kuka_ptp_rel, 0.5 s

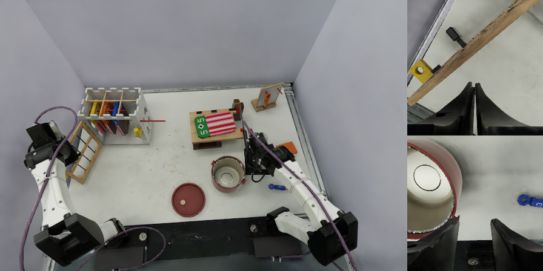R joints 20 66 54 -59 7 22, 205 -238 137, 36 0 -93, -4 -100 -2, 37. L joints 28 76 72 -52 -3 -6, 276 460 213, 47 32 -82, 57 -82 0, 0. Camera -99 -21 995, 49 -3 -87, -7 -100 -1

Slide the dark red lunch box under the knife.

R: PTP_REL {A1 5.13, A2 3.59, A3 0.24, A4 4.50, A5 0.62, A6 1.05}
R: GRIP(36.9)
L: GRIP(0.2)
